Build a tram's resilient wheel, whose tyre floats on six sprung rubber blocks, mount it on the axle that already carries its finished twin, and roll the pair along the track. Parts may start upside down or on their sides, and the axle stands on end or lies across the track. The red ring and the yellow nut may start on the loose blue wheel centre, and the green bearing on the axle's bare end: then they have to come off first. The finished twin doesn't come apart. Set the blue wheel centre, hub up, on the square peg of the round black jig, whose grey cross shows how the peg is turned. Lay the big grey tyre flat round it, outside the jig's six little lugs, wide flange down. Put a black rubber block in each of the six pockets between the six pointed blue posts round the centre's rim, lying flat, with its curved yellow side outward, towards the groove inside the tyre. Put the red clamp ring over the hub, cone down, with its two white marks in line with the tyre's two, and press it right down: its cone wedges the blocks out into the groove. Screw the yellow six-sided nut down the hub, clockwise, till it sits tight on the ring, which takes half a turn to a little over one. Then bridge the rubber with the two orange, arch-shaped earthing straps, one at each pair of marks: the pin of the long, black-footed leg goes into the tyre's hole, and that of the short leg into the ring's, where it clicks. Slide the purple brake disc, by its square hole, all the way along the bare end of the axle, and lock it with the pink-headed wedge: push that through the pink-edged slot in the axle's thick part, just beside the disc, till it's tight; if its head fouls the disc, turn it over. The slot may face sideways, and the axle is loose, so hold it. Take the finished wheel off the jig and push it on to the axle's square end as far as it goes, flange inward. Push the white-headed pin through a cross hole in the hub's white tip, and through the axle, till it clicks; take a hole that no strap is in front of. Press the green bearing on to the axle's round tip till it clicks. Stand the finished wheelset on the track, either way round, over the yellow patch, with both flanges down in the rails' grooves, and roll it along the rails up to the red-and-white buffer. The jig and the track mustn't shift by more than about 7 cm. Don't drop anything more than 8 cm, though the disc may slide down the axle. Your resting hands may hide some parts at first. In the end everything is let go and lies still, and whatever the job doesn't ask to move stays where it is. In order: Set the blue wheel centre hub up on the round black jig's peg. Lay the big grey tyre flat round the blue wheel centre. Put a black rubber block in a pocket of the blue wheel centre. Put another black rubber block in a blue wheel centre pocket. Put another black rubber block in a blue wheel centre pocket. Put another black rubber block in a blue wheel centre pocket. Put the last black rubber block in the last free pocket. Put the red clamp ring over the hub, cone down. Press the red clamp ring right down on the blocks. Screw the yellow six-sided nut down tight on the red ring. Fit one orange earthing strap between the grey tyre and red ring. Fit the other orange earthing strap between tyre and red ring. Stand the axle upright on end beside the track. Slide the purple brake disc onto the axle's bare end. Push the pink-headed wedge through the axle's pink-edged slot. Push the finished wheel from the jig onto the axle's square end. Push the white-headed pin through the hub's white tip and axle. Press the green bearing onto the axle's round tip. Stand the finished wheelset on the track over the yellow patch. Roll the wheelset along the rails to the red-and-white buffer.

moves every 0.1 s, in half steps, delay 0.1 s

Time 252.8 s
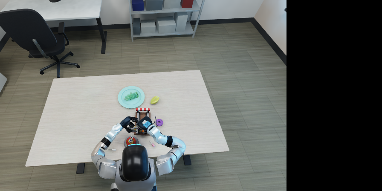C556 R498749352470593477422490562010e553743322 L485753355587513452550484585041e427748313

L443496515507498520500
R491516480496494498494 L444502505507498516500
R484532459492488498494 L432506498509498518500
R477544445488482497494e487536481 L416510496511496525500
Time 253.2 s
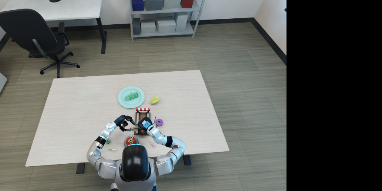C556 R497751351471593476421492561010e553744322 L475753356584525452552487585041e422744312

R482530459492486498494e489530485 L442504497507498516500
R474528465494488498494 L444506495507498514500
R464532462494488496494 L434508491507498514500
R454542452490484495494 L415514488509496520500
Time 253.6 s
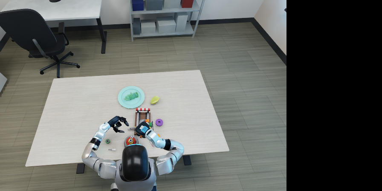C556 R493757344475592469417496555010e550749320 L464754354581536453553489584041e417740308

R470532466492490496494 L438508493507496514500
R467536470492490496494 L440508493509496514500
R458540470490488495494 L431510488509496516500
R448546465488484495494 L415514486509496520500
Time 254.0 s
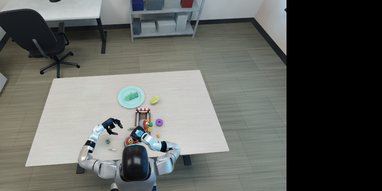C556 R487763339479591464413500550010e545753320 L453757351577545455554491584041e413738303

R463534474492490496494 L438506491507496514500
R465534484492488496494e470518492 L436508491507496514500
R458538492490484497494e468514498 L427512486507496518500e491496480
R448546493486478495494 L413516481509496522500
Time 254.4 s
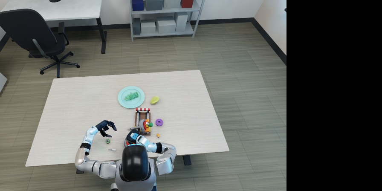C556 R479769336484589458410504544010e539756320 L443760348572554456555493583041e411736299

R464534492486484497494 L436508489509496516500
R478530493490488497494 L440506489509496516500
R490528497492490500494 L441508487509496518500
R488526499492490500494 L439510487507494520500
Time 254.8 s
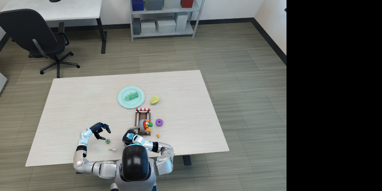C556 R474775337489588453408508537010e535757320 L433762345566563459556495583041e410736297

R490520497492492502494 L447508487507496516500
R490514497494494502494 L454504492505496514500
R490508493496494502494 L464502494503494510500
R492504494496496502494 L468502494503494512500
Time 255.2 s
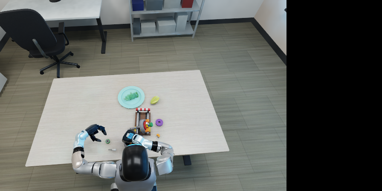C556 R474779338491587451407510535010e535757320 L426764343560570461556497582041e410735295

R492500492496496502494 L470502494505494514500
R495500490 L470500496507494516500
R495500490 L472500497507494516500
R495500490 L476498497507496514500
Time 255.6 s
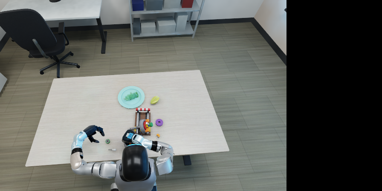C556 R473779338492587451406510534010e535757321 L423765341555575463556499583041e409733294

R495500490 L476498497505496514500
R495500490 L480498499503496510500
R495500490 L484496501504496506500
R496500492 L488496501502496502500
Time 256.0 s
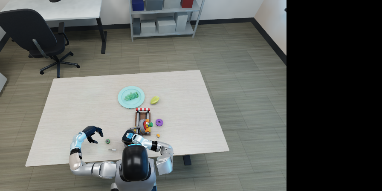C556 R473779338492587451406510534010e534757321 L421765341550579465556501583041e408732293

R496500494 L488496501502494502500
R498500496 L488496503500494502500
L488496501500494502500
R498498496 L488496503500494502500
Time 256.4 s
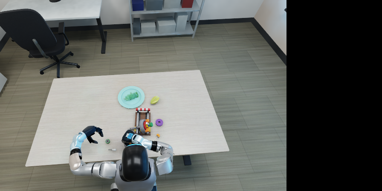C556 R473780338492586450406510533010e534757321 L421765341550579465557500582041e408732293

R498498496 L488496501500494502500
L488496501
L488496501
L488496501
L488496501
L488496501
L488496501
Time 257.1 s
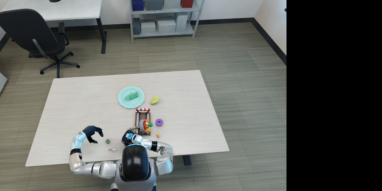C556 R473779337492586450406510533010e534757321 L421765341550579465556500583041e408732293

L488496501
L490496501
L494498502
L496498502
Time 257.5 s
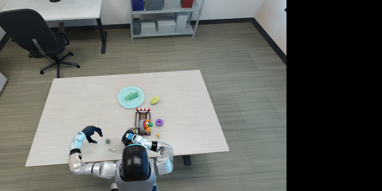C556 R473779337492586450406510532010e534757321 L420765341550580466555501583041e408732293

hold
hold
hold
hold
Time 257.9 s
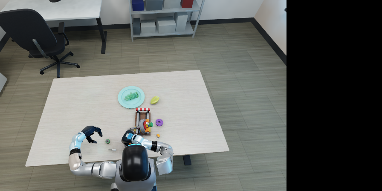C556 R473779337492586450406510532010e534757320 L420765341550580466555501584041e408732293

hold
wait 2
R498502500502506502494
R496502498502512502494
R498502502502510502494
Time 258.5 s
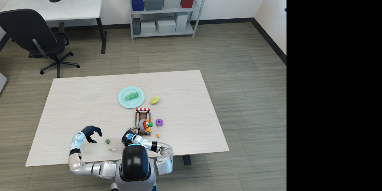C556 R473780336490585449406510534010e534757320 L419765341550580467554501584041e408731293

R500500504504506500494
R502500504
R502500504
R502504504
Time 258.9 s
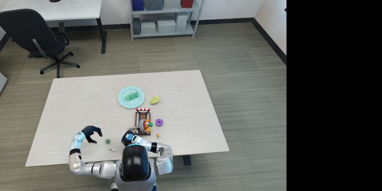C556 R472780336488586450407509537010e534758319 L419765341550580467554501584041e408731293

R502508504
R502512504
R502516502
R504520500500500496494
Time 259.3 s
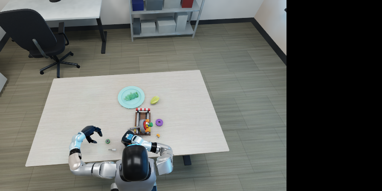C556 R472780337487586451407508537010e534758319 L419765341550580467554501584042e408731293

R508522498498502494494
R506518496
R508520496496500494494
R508522496496500494494
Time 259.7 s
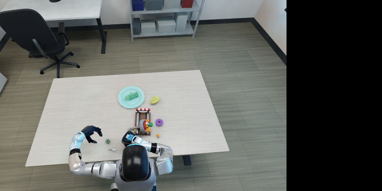C556 R472782337488586451408509538010e534758318 L419765341550580467554501584042e408731293

R508522496496500494494
R508522496496500494494
R510526497494502494494
R510524495494502494494
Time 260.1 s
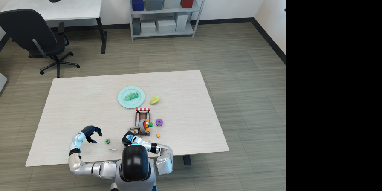C556 R472783337488586451408508537010e534759318 L419765341550580467554501584042e408731293

R510522495494502494494
R512522495494502494494
R512522495494502494494
R510522495494502494494
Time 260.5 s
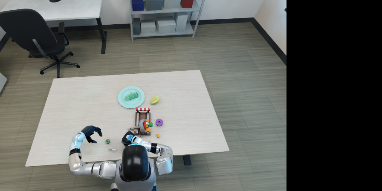C556 R472783337488586451407508537010e534759318 L419765341550580467554501584042e408731293

R510520495494502494494
R512522495494502492494
R512522495494502492494
R512522495494502492494
R512520495494502492494
R512520495494502494494
R512520495494502494494
R512520495494502494494
R506510496496500496494
R500500500500500500494
R502502500500500500522
R504504502500502498522
R504504500498500498514
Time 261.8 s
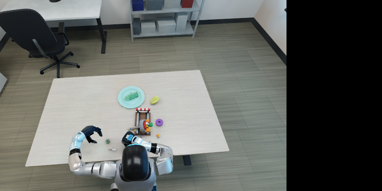C556 R472784337488586451407508537013e534759318 L419765341550580467554501584042e408731293

R502502500498500498511
R502502500498500498508
R502502502500502500507
R502502502500500500506
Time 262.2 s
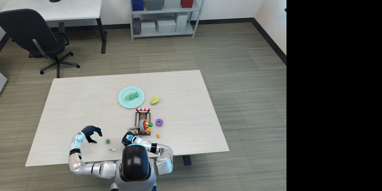C556 R472784337488586451407509537020e534759318 L419765341550580467554501584042e408731293

R500502502500500500505
R500502502500500500505
R503482510500500500505
R503464514500500500505
R505446516502502498505
R507440514506506498505
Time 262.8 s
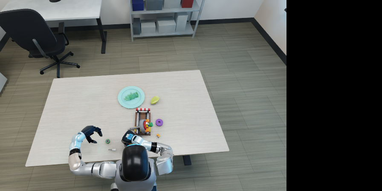C556 R472780338489587451407509536022e534757320 L419765341550580467554501584042e408731293

R532434506516512493519
R554430501529518489519
R572444508533520490516
R575464512530518492511
